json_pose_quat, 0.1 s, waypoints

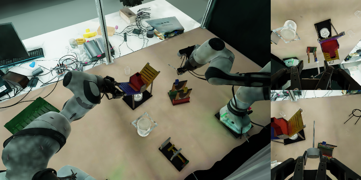R 312 -234 358, 44 0 -90, -6 -100 -2, 36. L 370 164 373, 7 -70 -71, 99 -4 14, 63. Camera -189 381 1154, 52 -29 -80, -49 -87 0
{"right": {"position": [0.312, -0.234, 0.358], "rotation": [0.005, -0.974, 0.032, -0.225], "gripper": 0.036}, "left": {"position": [0.370, 0.164, 0.373], "rotation": [0.305, 0.686, 0.621, -0.223], "gripper": 0.063}}

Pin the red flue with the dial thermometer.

{"right": {"position": [0.299, -0.190, 0.338], "rotation": [0.021, -0.972, 0.033, -0.234], "gripper": 0.001}, "left": {"rotation": [0.305, 0.687, 0.621, -0.224], "gripper": 0.062}}
